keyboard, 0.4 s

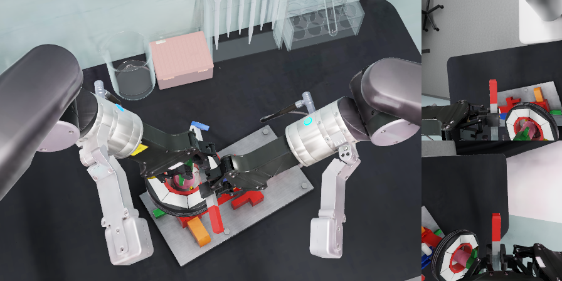R 2 781 303, -79 57 -21, -57 -82 -8, 11. L -24 764 331, 57 82 7, -80 57 -20, 23. Camera 1089, 0 90 44, 100 0 0

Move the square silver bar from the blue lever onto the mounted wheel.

R> x11 L> d8 f10 x1
